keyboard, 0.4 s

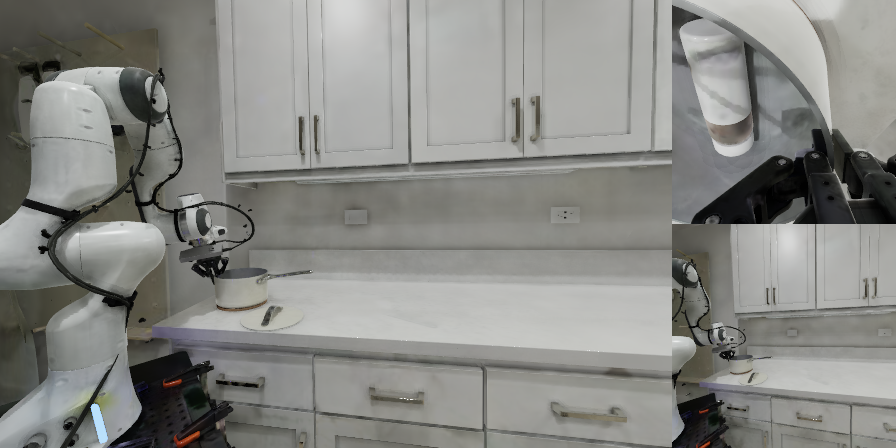R -467 248 1026, 8 94 34, -97 15 -19, 6. Camera 342, 0 4 100, 100 2 0

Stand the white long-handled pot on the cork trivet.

> d1 r1 z40
